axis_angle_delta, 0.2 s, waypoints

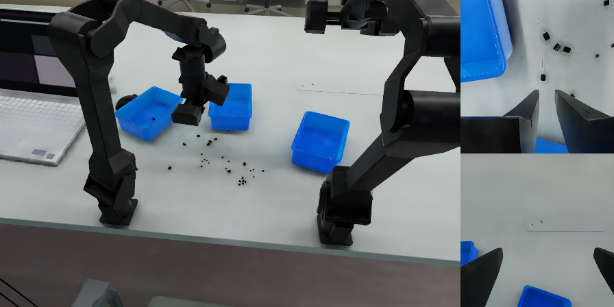R 351 -232 281, 76 -2 -65, -1 -100 1, 86. L 266 103 60, 0 0 -100, -99 11 0, 15. Camera -341 -42 557, 70 6 -71, 10 -100 1

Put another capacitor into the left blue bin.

right position: 0.0 0.0 0.0; rotation: -0.25 -0.70 0.67 0.1
left position: 0.1 0.0 -2.3; rotation: 0.07 0.39 0.92 0.2; gripper: 1.5
